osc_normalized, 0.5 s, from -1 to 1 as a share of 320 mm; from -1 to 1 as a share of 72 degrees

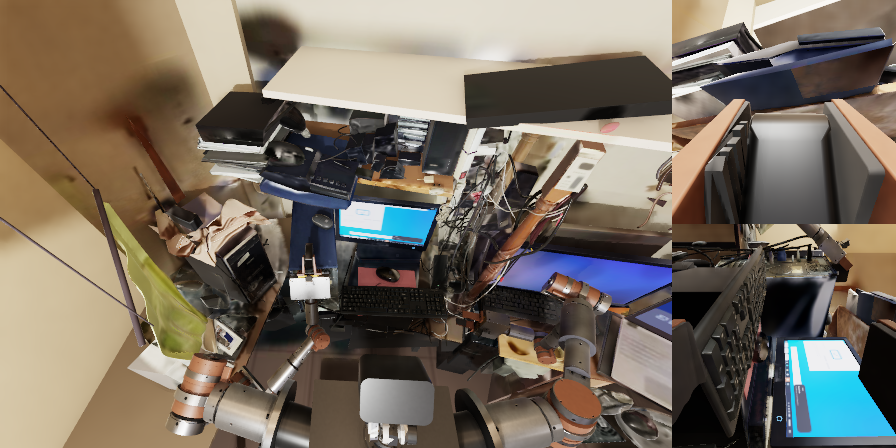R 362 -382 74, 22 98 1, 0 -1 100, 66. L 462 216 313, 62 5 78, 10 -100 -1, 27. Camera -86 77 1183, 63 4 -77, 5 -100 -2

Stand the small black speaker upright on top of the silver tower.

[0.000, 0.000, 0.000, 0.000, 0.000, 0.000, -0.84, 0.000, -0.001, -0.001, 0.000, 0.000, 0.000, -1.00]
